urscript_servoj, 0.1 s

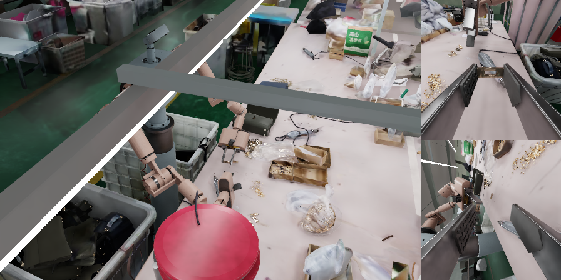R joints -51 76 114 -37 55 115 -37, 501 -221 120, -12 93 -34, 24 -30 -92, 50. L joints -120 -84 152 -86 -71 39 45, 431 -78 116, 3 -92 -39, -100 -4 2, 38. Camera 872 -1534 1286, -28 78 -56, 94 34 0
servoj([-0.8851, 1.3317, 1.9970, -0.6386, 0.9627, 2.0138, -0.6416]) # right
rq_move(100) # right
servoj([-2.0943, -1.4721, 2.6471, -1.5061, -1.2397, 0.6882, 0.7855]) # left
rq_move(137) # left

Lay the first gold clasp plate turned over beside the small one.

servoj([-0.8485, 1.3167, 1.9616, -0.6336, 0.9247, 1.9920, -0.6717]) # right
rq_move(99) # right
servoj([-2.1059, -1.4643, 2.6564, -1.5559, -1.1180, 0.7598, 0.6712]) # left
rq_move(154) # left
